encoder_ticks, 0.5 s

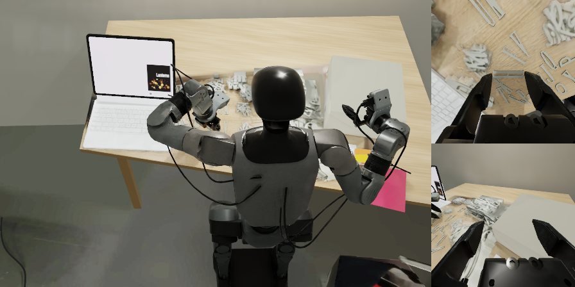R joints 7 -25 -57 -33 20 52 68, 231 -283 182, 88 37 -28, 37 -93 -5, 82. L joints -55 62 -45 -12 -83 82 12, 260 150 37, 18 -15 -97, -69 -73 -1, 51. Camera -601 159 1236, 55 -2 -83, -3 -100 0
2130,1761,1405,1668,2275,2635,2819,82,1423,2748,1531,1910,1099,2979,2179,51

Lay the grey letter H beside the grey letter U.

2130,1761,1405,1668,2275,2635,2819,82,1421,2753,1531,1906,1099,2966,2170,47
